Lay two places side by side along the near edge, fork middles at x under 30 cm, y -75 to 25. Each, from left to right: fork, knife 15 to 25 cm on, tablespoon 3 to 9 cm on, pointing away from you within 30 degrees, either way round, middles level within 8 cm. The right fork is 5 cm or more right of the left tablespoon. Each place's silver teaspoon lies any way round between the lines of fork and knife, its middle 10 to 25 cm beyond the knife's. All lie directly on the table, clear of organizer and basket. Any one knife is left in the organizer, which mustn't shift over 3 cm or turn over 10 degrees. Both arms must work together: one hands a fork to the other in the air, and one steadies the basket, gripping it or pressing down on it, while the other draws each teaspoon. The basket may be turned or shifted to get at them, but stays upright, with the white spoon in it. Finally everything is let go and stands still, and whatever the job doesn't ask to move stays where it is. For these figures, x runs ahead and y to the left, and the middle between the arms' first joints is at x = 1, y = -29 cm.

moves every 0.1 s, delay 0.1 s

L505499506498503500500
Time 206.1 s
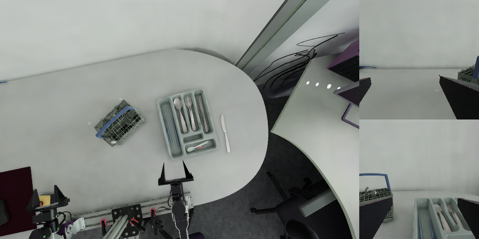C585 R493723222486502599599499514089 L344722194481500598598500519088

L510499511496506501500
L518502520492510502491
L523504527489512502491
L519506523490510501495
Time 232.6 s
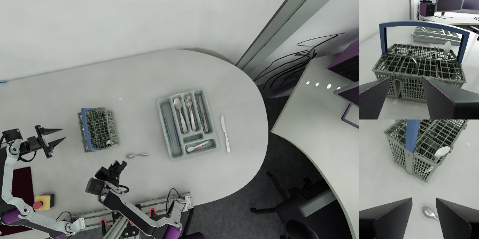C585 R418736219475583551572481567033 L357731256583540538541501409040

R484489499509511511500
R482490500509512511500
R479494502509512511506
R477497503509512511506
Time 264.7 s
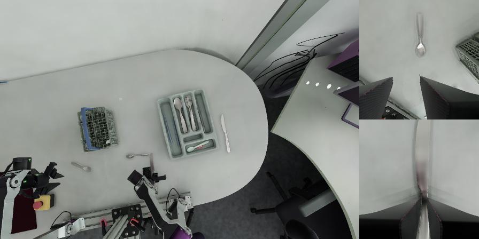C585 R463773197504599510598494518010 L357731200527596487544500590034

hold
hold
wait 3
R500500500500500500515
R500500500500500500515
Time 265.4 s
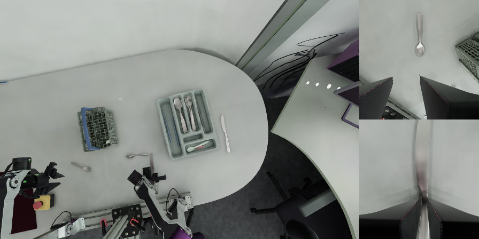C585 R463773197504599510598494518011 L357731200527595488544499590034

R500500500500500500512
hold
hold
hold
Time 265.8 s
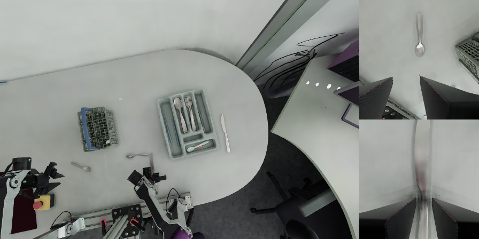C585 R463773197505599510598494518023 L357731200527595488543499590034

hold
R500489500
R499477500
R499457504
R498444507
R507448524504500504500
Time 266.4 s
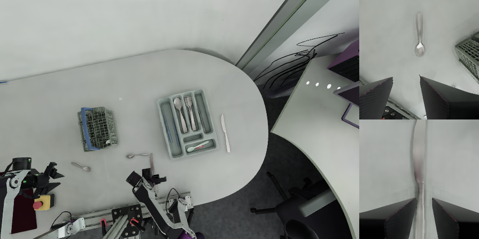C585 R464763196507599508598492518023 L357731200527595488543499590034

R517459538505500504500
R523477540505503503500
R522490536504503502500
R522497533503502501500
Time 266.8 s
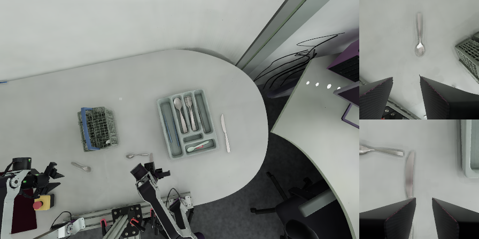C585 R470750208502599513598495520023 L357731200527595488543499590034

R515499522
R515499522502502501500
R518499528
R523499534503502501500
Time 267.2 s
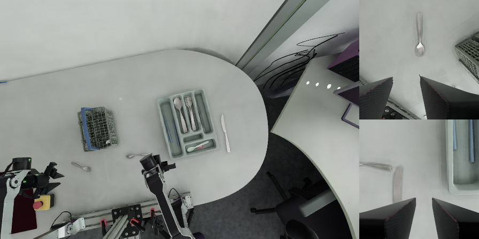C585 R477750217501599515598496520023 L357731200527595488543499590034

R516499523
R516499522502501500500
R519499528502500500500
R523499534503502501500
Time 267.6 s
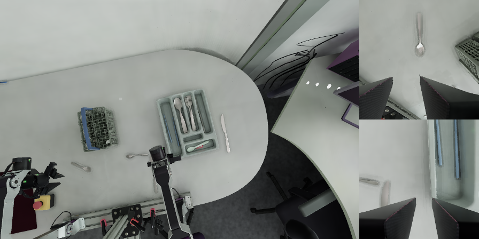C585 R483750227500598518598497520023 L357731200527595488543499590034

R516499523
R516499522502501500500
R519499527502500500500
R524499534503501501500
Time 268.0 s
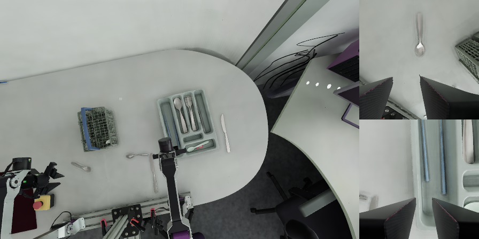C585 R489751237498598521598498520023 L357731200527595488543499590034

R517500523
R517500523502501500500
R519499527502500500500
R524499534503501501500
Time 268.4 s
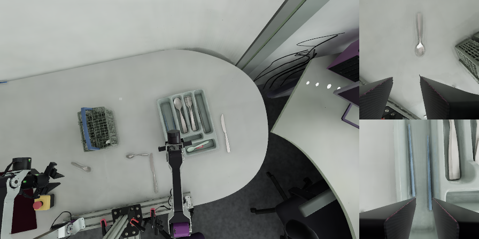C585 R495751246497597523598498521023 L357731200527595488543499590034

R517499523
R517499523502501500500
R520499528502500500500
R525499533503501501500
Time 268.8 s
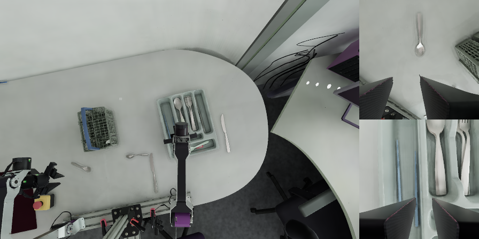C585 R501751256495596526598499521023 L357731200527595488543499590034

R518500522
R517500522
R520499528502500500500
R523500530503500500500
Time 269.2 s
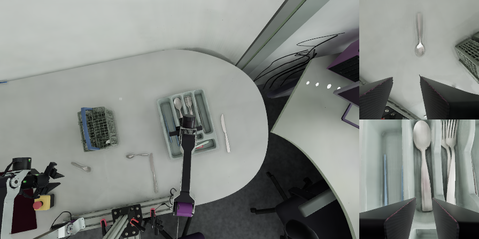C585 R508751266494596529598500521023 L357731200527595488543499590034

R519500522
R514501518501501500500
R513502516501500501500
R513503513
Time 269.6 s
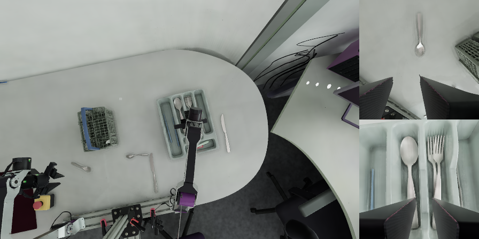C585 R513751275493595532598500521023 L357731200527595488543499590034

R512503510
R509501509501501500500
R508501508
R508501507
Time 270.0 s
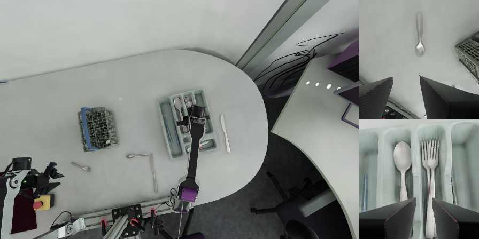C585 R516752279492594532598501521023 L357731200527595488543499590034

R508500506
R508500506
R508500506
R506500503
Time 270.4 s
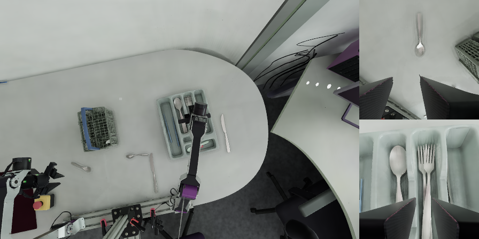C585 R517753282492594533598501520023 L357731200527595488543499590034

R505499500
R504499499
R504499499
R504499499
R504498500
R504498500
R504499499
R504499499
R504499499
R504499499
R504499499
R504498500
R504498500
R504499499
R503499499
R503499499
R504499500
R504498500
R504499499
R504499499
R504499499
R504498500
R504498500
R504498500
R503508503501501500500
R502516507501503500500
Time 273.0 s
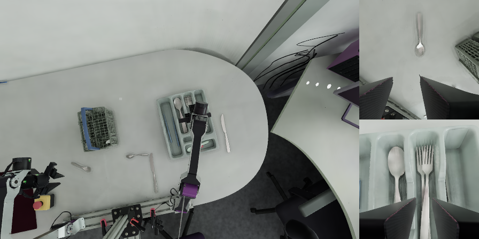C585 R518753283492594534598501520023 L357731200527595488543499590034

R501522508499503499500
R501522506
R502517505499502499500
R502512505
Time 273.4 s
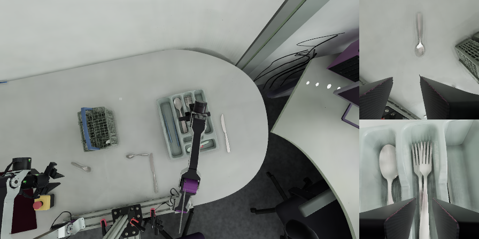C585 R518761285493594533598502517023 L357731200527595488543499590034

R502508504
R502507503
R502507503
R502507504
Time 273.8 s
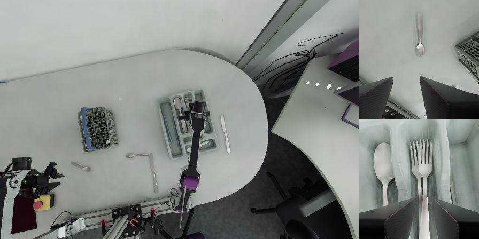C585 R518764286493594533599502517023 L357731200527595488543499590034

R502507504
R502505503
R502502501
R503499501
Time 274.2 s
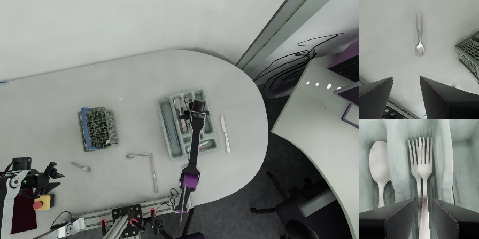C585 R518767287493594533599502517023 L357731200527595488543499590034

R502499501
R502499501
R502499501
R503499500
R503499500
R503498501
R503498501
R503499500
R503499500
R503499500
R503498501
R503498501
R502499500
R502499500
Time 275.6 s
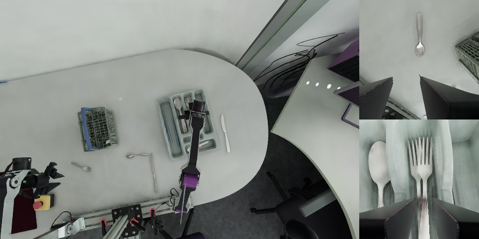C585 R518767288493594533599501516023 L357731200527595488543499590034

R502499500
R502499500
R502499500
R502499500
R502499500
R502499500
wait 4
R501500500500501500477
R500500500500500500477
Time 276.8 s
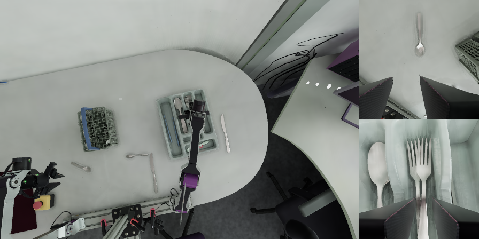C585 R518767288494594534599501516017 L357731200527595488543499590034

R500500500500500500489
R500500500500500500493
R500500500500500500493
R500500500500500500493
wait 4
R500490500
R500481500
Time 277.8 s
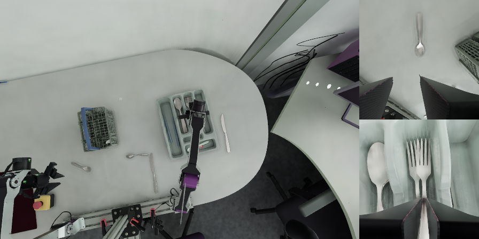C585 R518766288494594533599501516007 L357731200527595488543499590034

R499464500
R499451500
R490456492
R481468484
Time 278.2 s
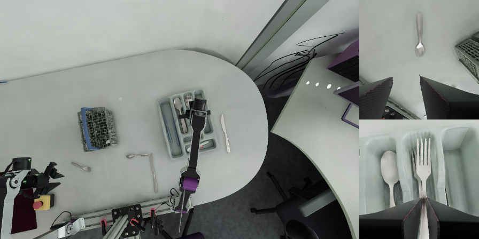C585 R518754287494594533599501515007 L357731200527595488543499590034

R477481478
R475492474
R475497472
R472499470
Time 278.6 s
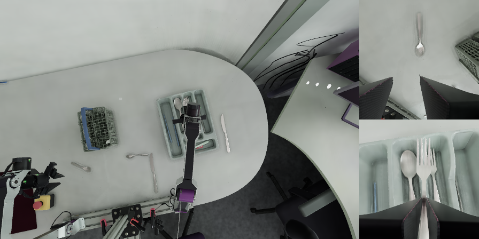C585 R510748279494594534599501515007 L357731200527595488543499590034

R481499480
R482499480
R478499477
R472499471
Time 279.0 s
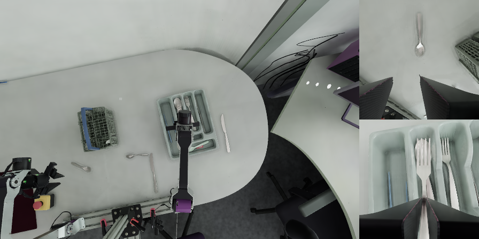C585 R502748270494594533599501514007 L357731200527595488543499590034

R480499480
R482499480501498500493
R478500477
R474500471
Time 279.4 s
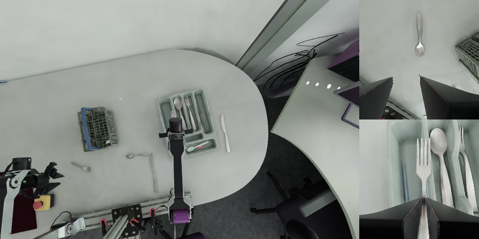C585 R494748262494594533599501515007 L357731200527595488543499590034

R481499480
R482499480
R478500477
R472500471
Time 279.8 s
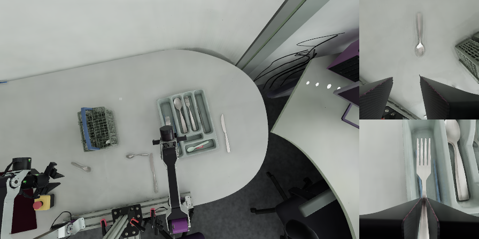C585 R486748253494594533599501515007 L357731200527595488543499590034

R481499481
R482499481
R478500476
R473500471500497500493
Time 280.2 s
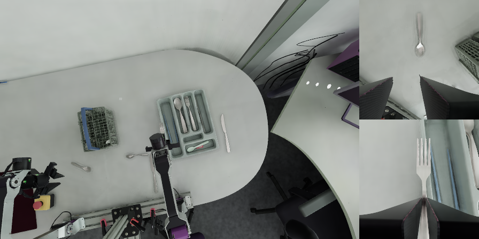C585 R477748245494594534599501515007 L357731200527595488543499590034

R482500480
R483500481
R479501476
R473501470
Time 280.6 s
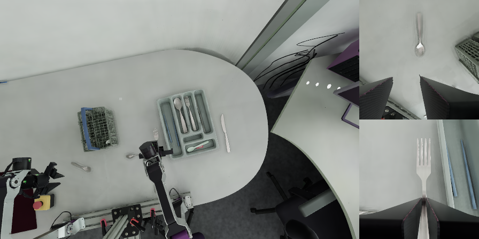C585 R469748237494594534599501515007 L357731200527595488543499590034

R482500480
R482500480
R479500476
R473501470
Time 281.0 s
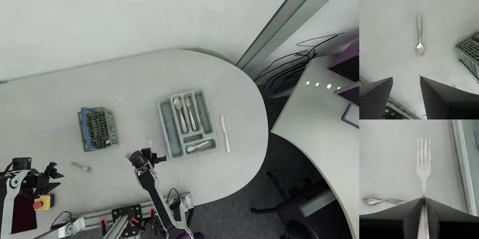C585 R461748228494594534599501515007 L357731200527595488543499590034

R482501480
R482501481
R479501477
R472502471
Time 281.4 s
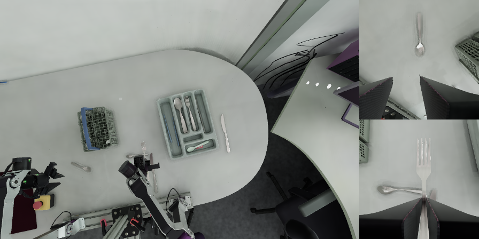C585 R453749220494594534599501515007 L357731200527595488543499590034

R482502481
R481502482
R477501479
R470502473499497500493
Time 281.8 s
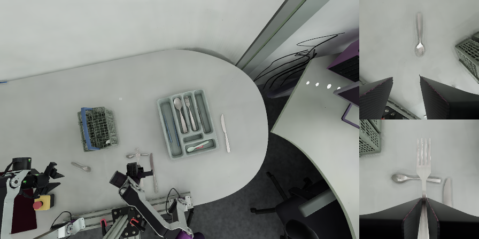C585 R445749212494594534599501515007 L357731200527595488543499590034

R481502483
R480503485
R475504482
R468505476
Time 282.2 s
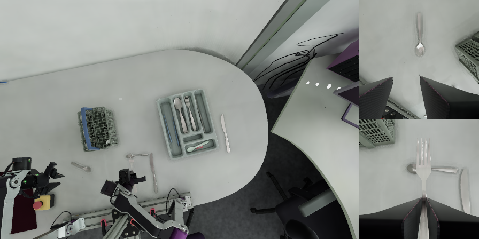C585 R436750204493594533599502516007 L357731200527595488543499590034

R479503485
R480508487
R476513484
R473516481
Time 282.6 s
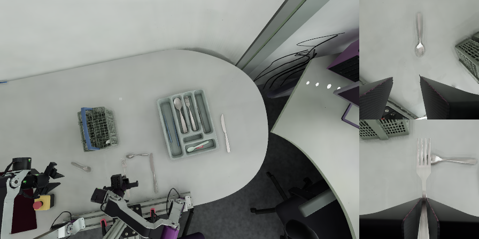C585 R427752198493594533599501516007 L357731200527595488543499590034

R481522488
R491525495
R498524498
R501521497
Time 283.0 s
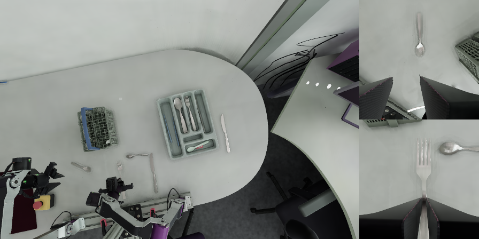C585 R420759194492594533598502517007 L357731200527595488543499590034

R500517498
R500514498
R501511499
R501510499
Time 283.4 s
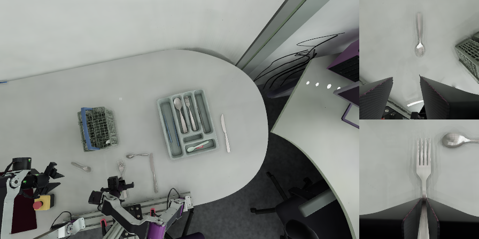C585 R420765194493594533598501517007 L357731200527595488543499590034

R501509499
R501509499
R501509499
R501507499
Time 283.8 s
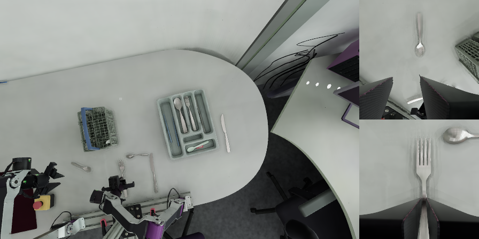C585 R420768194493594533598501517007 L357731200527595488543499590034

R501504499
R501502499
R501502499
R501502499
R501502499
R501502499
R501501499
hold
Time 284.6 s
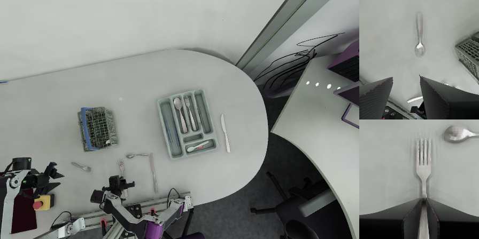C585 R419769194493594533598501517007 L357731200527595488543499590034

hold
R501501499500499500521
R501501499500499500521
R500500500500500500516
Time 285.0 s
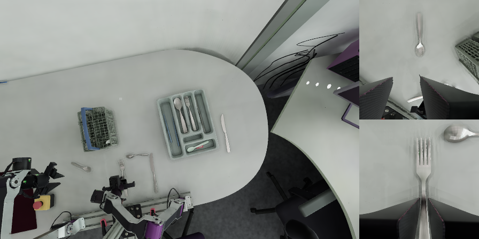C585 R420770194493594533598501517018 L357731200527595488543499590034

R498498500
R498498500
R498498500
R498498500
R498486500
R498475500
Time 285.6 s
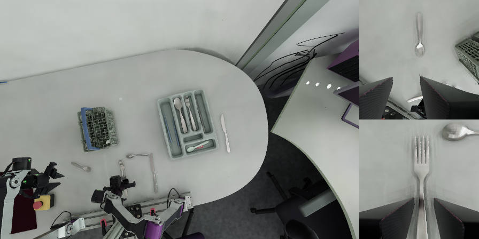C585 R421770194494594533598500518027 L357731200527595488543499590034

R501457503
R504445506
R513455513
R522472519
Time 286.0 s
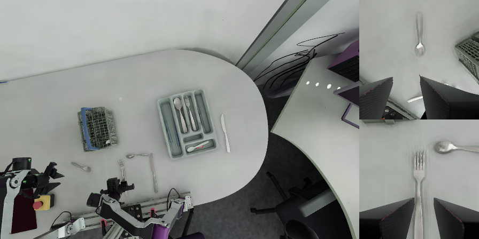C585 R422756194494594533598499519027 L357731200527595488543499590034

R531484521
R534491520
R533494521
R534497522
